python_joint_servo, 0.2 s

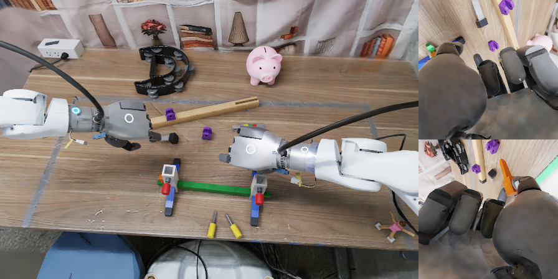R joints -46 -57 -17 -124 -61 45 15, 441 -61 170, 46 12 -88, -32 -90 -29, 13, tips -33 -154 231, -34 -175 231, -9 -140 134, 11 -142 126, 27 -153 114. L joints 24 68 35 -102 60 -52 0, 497 178 152, 30 0 -95, 43 -89 13, 26, tips -39 151 227, -39 184 227, -13 148 138, 9 151 137, 24 157 119. Camera 111 -3 786, 53 2 -85, 3 -100 0
right.servo_j([-0.802, -0.993, -0.289, -2.160, -1.066, 0.779, 0.263])
right.gripper.move(0.013)
right.move_thumb(-0.033, -0.154, 0.231)
right.move_index(-0.034, -0.175, 0.231)
right.move_middle(-0.009, -0.140, 0.134)
right.move_ring(0.011, -0.142, 0.126)
right.move_little(0.027, -0.153, 0.114)
left.servo_j([0.417, 1.192, 0.613, -1.782, 1.039, -0.916, 0.006])
left.gripper.move(0.026)
left.move_thumb(-0.039, 0.151, 0.227)
left.move_index(-0.039, 0.184, 0.227)
left.move_middle(-0.013, 0.148, 0.138)
left.move_ring(0.009, 0.151, 0.137)
left.move_little(0.024, 0.157, 0.119)

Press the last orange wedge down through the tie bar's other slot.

right.servo_j([-0.968, -1.051, -0.143, -2.189, -0.924, 0.689, 0.273])
right.gripper.move(0.000)
left.gripper.move(0.028)
left.move_thumb(-0.039, 0.152, 0.227)
left.move_index(-0.038, 0.184, 0.227)
